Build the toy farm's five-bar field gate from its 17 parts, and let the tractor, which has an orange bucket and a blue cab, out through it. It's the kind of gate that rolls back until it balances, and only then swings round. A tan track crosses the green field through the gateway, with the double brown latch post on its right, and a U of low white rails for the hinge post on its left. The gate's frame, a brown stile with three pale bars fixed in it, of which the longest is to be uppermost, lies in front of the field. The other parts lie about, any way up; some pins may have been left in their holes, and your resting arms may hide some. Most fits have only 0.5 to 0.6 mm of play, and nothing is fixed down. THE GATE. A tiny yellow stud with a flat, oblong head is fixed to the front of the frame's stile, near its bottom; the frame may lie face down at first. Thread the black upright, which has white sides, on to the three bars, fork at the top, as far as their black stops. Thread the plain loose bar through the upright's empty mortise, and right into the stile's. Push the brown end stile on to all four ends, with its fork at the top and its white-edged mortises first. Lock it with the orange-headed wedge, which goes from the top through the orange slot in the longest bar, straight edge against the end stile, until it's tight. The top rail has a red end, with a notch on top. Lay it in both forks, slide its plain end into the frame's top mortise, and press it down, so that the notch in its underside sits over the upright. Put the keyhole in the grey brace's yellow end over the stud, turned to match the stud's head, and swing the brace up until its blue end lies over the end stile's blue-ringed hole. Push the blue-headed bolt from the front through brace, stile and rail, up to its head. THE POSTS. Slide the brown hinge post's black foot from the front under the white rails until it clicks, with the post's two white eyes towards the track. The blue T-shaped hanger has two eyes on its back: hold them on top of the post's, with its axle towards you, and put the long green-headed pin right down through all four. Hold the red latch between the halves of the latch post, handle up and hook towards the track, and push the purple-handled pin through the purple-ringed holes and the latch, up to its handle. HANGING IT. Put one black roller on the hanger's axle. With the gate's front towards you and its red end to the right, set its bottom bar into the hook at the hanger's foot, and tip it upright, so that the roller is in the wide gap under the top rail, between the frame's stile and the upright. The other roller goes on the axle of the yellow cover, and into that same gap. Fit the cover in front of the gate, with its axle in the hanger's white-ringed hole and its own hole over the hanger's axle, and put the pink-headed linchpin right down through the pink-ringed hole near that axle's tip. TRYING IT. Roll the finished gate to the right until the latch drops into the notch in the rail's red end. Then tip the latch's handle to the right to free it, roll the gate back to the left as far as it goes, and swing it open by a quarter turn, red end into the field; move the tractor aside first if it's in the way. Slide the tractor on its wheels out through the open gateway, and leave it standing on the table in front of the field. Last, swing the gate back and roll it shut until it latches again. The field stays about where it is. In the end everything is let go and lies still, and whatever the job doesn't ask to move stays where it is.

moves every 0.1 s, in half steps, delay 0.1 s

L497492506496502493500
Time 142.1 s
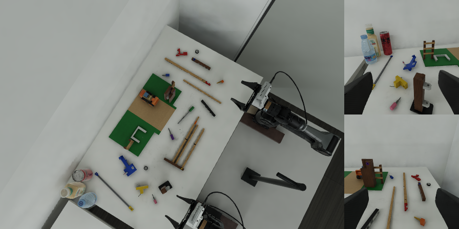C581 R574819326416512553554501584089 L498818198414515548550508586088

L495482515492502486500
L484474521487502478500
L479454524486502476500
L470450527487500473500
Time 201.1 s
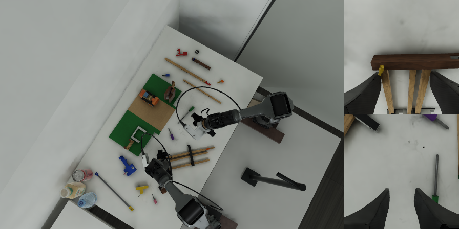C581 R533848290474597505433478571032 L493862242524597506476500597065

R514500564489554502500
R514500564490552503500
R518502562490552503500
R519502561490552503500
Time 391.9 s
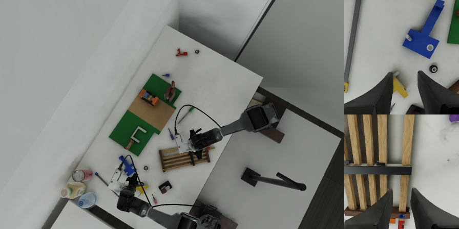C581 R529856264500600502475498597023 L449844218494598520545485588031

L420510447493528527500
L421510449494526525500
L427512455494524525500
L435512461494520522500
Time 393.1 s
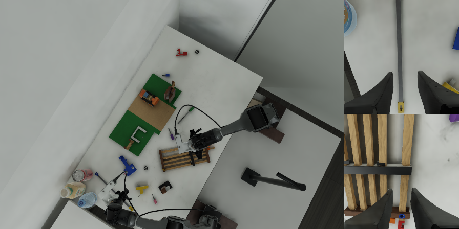C581 R529856264500600502475498597023 L433852203487598516567497574031

L475512512503500512500
L477506511504500511500
L481502511503500510500
L483498510503500510500
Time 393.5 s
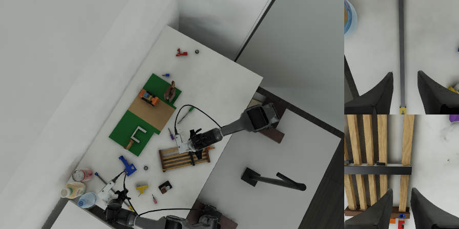C581 R529856264500600502475498597023 L432854203486598516567497574031

L483496510503500510500
L481496511503500510500
L481496511503500510500
L484496509503500510500
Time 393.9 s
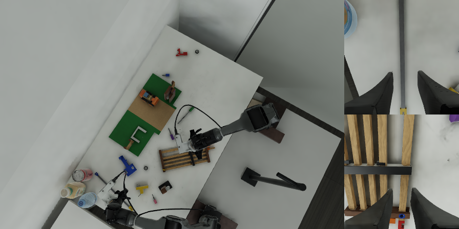C581 R529856264500600502475498597023 L432854203486598516567498574031

L489496509502502508500
L496498505
hold
hold
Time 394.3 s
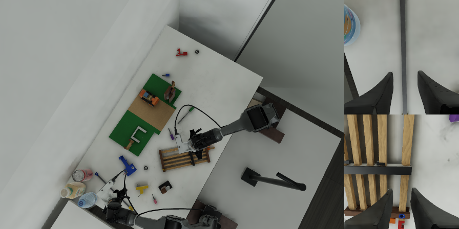C581 R529856264500600502475498597023 L430854204482597517568499574031

L500496500
L500496500
L500496500
L498496501
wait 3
L498512501499498498485
L496524500501496497485
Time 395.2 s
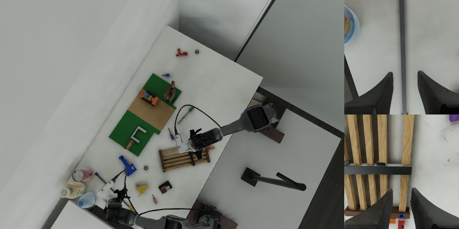C581 R529856264500600502475498597023 L430854204482597517568499573028

L496524500501496497492
L496532500
L496534500
L496534500
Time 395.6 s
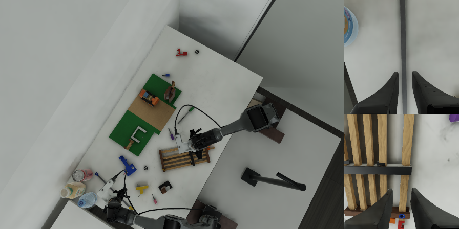C581 R529856264500600502475498597023 L429856205482597517567499574017

L500530500
L501528502
L501528502
L501530502
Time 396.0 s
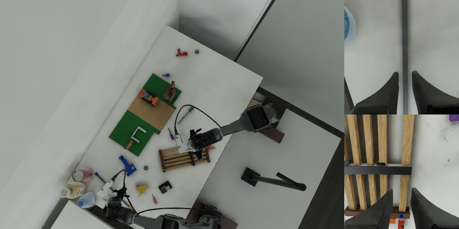C581 R529856264500600502475498597023 L429859205482597517567499574017

L500530500
L502524499
L503518498
L504514500
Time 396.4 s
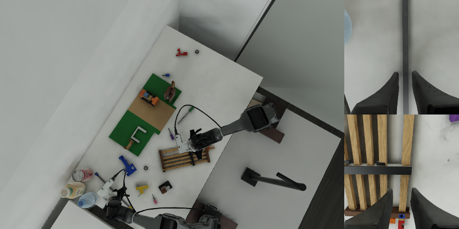C581 R529856264500600502475498597023 L428862205482597517567499575017

L503512498
L503512498
L503512498
L503510498
L502508499
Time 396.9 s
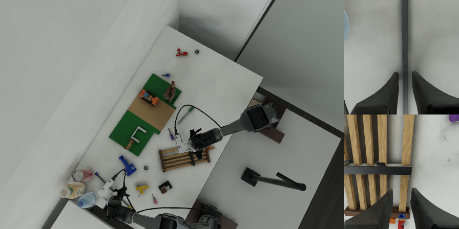C581 R529856264500600502475498597023 L429863205482597517567499575017

hold
hold
L500500500
L500498500
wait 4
L500498500498500501483
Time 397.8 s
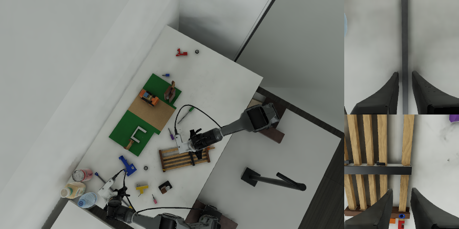C581 R529856264500600502475498597023 L429863205483597517567499575017

L500498500498500501483
L500498500498500501493
L500498500498500501494
L499500498498500501494
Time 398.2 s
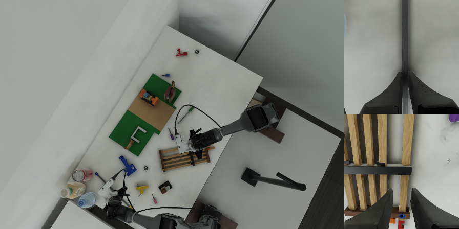C581 R529856264500600502475498597023 L429863205483597517566498575006

hold
hold
hold
hold
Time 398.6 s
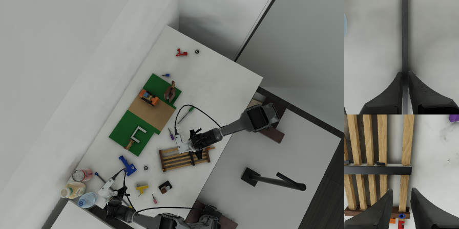C581 R529856264500600502475498597023 L429863205483597517566499575006

R498484517498502501500 L502492496
R499468533497504502500 L506486494498500497494
R497456555494508506500 L506482494
R501454564493512509500 L504480495
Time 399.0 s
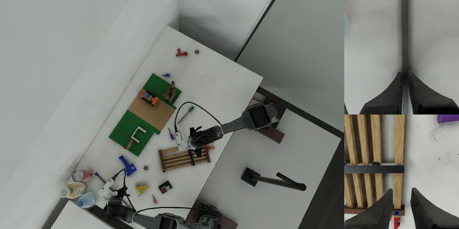C581 R528852268498600501477498597023 L429863205483597516567499575006

R502456566493512509500 L501480497
R507460568492512510500 L499480498
R513462569493512509500 L498478497
R514464571492514510500 L496476498
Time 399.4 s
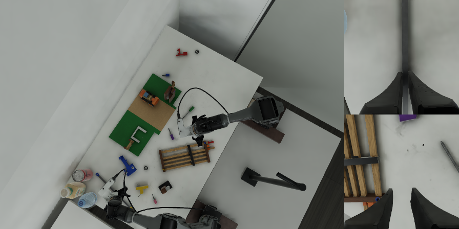C581 R529845280493600499484500599023 L430862205485598515567499575006

R508476549493510509500 L496478498
R512478548494510510500 L496480498
R515478554494512510500 L498480497
R517472564494514513500 L498478497501502502494
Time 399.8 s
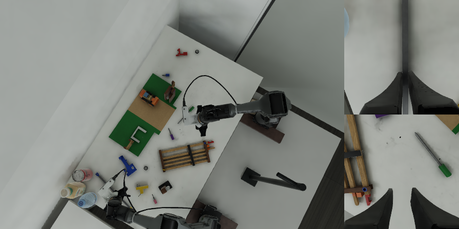C581 R533839291489599497492502600023 L430861205485598515567499574006

R508480549495512512500 L497480495
R514482547496512514500 L497480495
R519482552497514515500 L499482494
R526478564497516515500 L499480491
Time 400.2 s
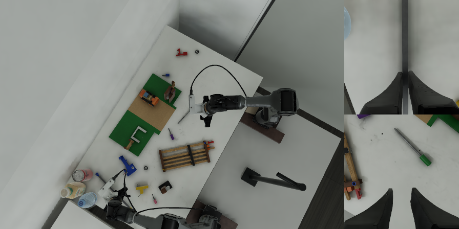C581 R537834300483598498500502600023 L430859205484598515567499574006

R516484546498512513500 L499482491
R519488544499512514500 L499482491
R527488549500514516500 L501482490
R534486559499518519500 L502480492
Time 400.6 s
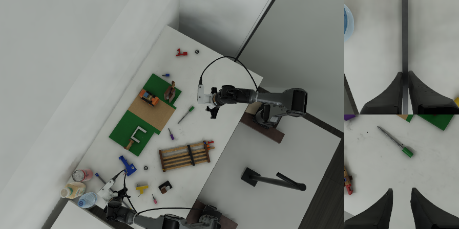C581 R544830310476597500508502600023 L430858204484597516567499574006

R519490544499514514500 L502482492
R524494541502516515500 L504480491500502500494
R532494546503518517500 L507478489
R543494554504522519500 L509474488500504500494
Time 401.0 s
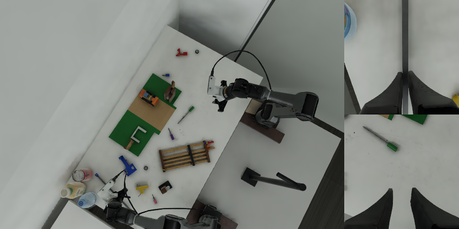C581 R552828317469595504517502599023 L430856204483597516568500574006

R524496541503516517500 L510480489
R527500538505516516500 L522470490502508499494
R536500541508520518500 L533456490502512499494
R526502536506518515500 L532458491502510499494
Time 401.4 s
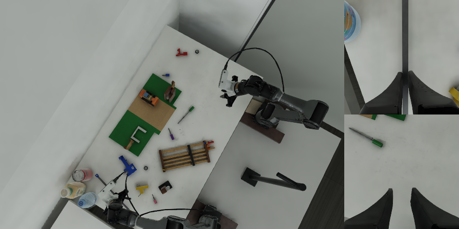C581 R562826324463592511527500596023 L432852203483597516570501572006

R515504529505514513500 L542452501503514501494
R505504525504510511500 L554450512501520502494
R505504525504510511500 L564444518501526502494
R495504519502508508500 L569444527501530502494
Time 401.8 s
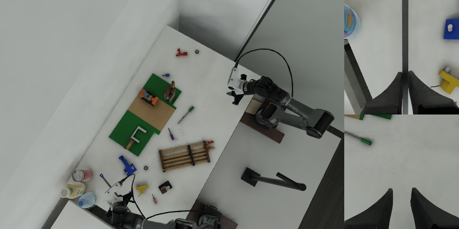C581 R568826327460590517534498594023 L437845202482597517574503567006

R484502516500506507500 L573450534501532502494
R478502513499504505500 L577456536501532502494
R476502514499504505500 L556474528501524502494
R476504514 L558478528501524502494
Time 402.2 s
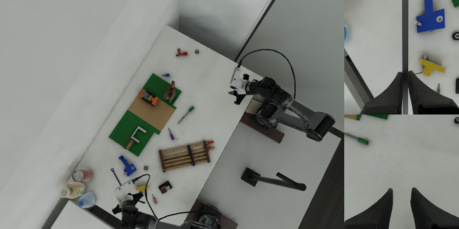C581 R570826327459589519536497593023 L449833206480596519585507552006

R476504514 L564478530500528500494
R481504511 L571476535500530500494
R487504505 L578476533501534502494
R493502504 L583482530499536503494
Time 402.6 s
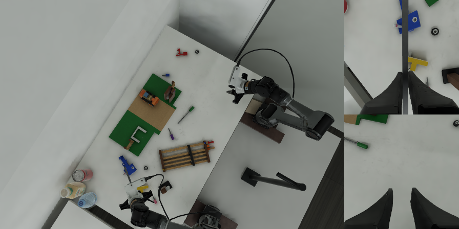C581 R568827329457588519537498593023 L459827210479595521591511539006

R497498502 L575488525498534501494
L579494523497536499494
L581498520497536499494
L572504516499532498494
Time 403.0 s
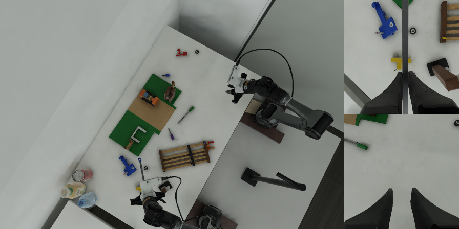C581 R567827329457588519537498593023 L472822214478595524596517521006

L573510510496534498494
L578516507496538498494
L567518507495532496494
L567530500494534494494
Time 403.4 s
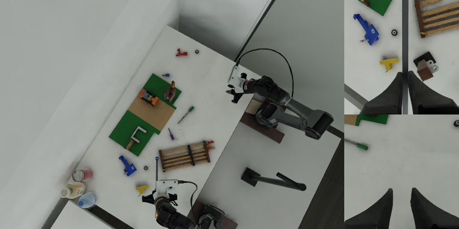C581 R567827329457588519537498593023 L484821214479594527598521501006

L571540495494538494494
L561540494493532492494
L552552486494530490494
L545564478493528488494
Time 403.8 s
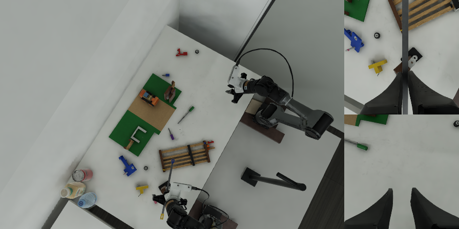C581 R567827329457588519537498593023 L495824212482595527596523483006

L537562480493524488494
L527566475494518485494
L521572469493512481494
L515560477496508481494
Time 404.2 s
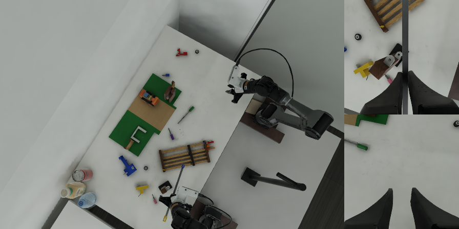C581 R567827329457588519537498593023 L501832207488596525593520469006

L515560477497506479494
L515566475496504477494
L519578470495502473494
L521582469496500470494
